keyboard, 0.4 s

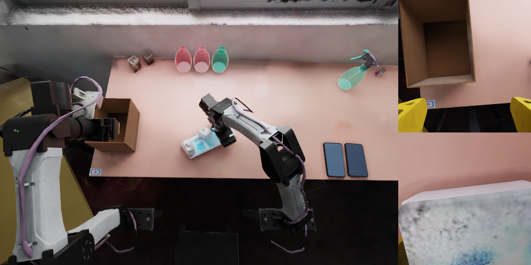R 108 837 307, 14 99 6, 46 -1 -89, 93. L -294 565 224, 5 91 40, 100 -2 -7, 73. Camera 852, 1 94 34, 100 -1 0

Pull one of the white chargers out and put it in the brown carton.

R> a4 r34 s3 k6 j10 L> d48 f27 w3 i2 e12 l1 x1
